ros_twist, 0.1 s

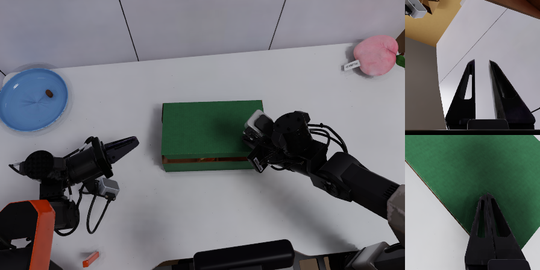R 316 -80 136, 54 51 -67, 69 -73 0, 0. L 328 176 172, 37 -93 -2, 71 30 -63, 15. Camera 74 50 870, 34 -4 -94, -11 -99 0

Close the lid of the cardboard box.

right_twist: {linear: {x: -0.003, y: 0.000, z: -0.031}, angular: {x: -0.04, y: 0.00, z: 0.00}}
right_gripper: {position: 0.000}
left_twist: {linear: {x: 0.000, y: 0.000, z: 0.000}, angular: {x: 0.00, y: 0.00, z: 0.00}}
left_gripper: {position: 0.015}
